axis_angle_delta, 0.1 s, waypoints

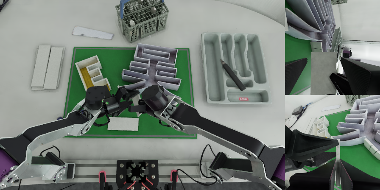R 239 -11 143, 44 46 -77, 21 -89 -41, 7. L 267 17 124, 46 -78 -43, 22 -37 90, 71. Camera 0 -6 861, 35 -2 -94, -1 -100 1

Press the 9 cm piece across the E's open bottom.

right position: 0.0 0.0 0.0; rotation: 0.01 -0.09 1.00 0.7; gripper: 0.0
left position: -0.9 1.6 0.8; rotation: 0.09 -0.76 -0.64 0.1; gripper: 6.8
